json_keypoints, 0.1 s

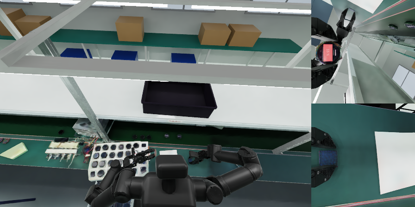R 292 -273 14, 0 35 -94, 100 0 0, 37. L 289 79 191, 39 -92 8, 35 23 91, 53. Camera -75 75 1310, 63 1 -78, 5 -100 2
{"right": {"points": [292.0, -314.3, 127.0, 263.3, -272.8, 14.4, 320.6, -272.7, 14.5]}, "left": {"points": [241.6, 189.3, 181.4, 301.7, 87.9, 224.3, 276.0, 71.0, 157.6]}}

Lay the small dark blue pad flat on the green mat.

{"right": {"points": [291.0, -315.5, 137.0, 266.6, -274.0, 24.4, 315.3, -273.9, 24.4]}, "left": {"points": [241.4, 189.1, 181.7, 299.6, 86.4, 219.5, 277.8, 72.1, 162.8]}}
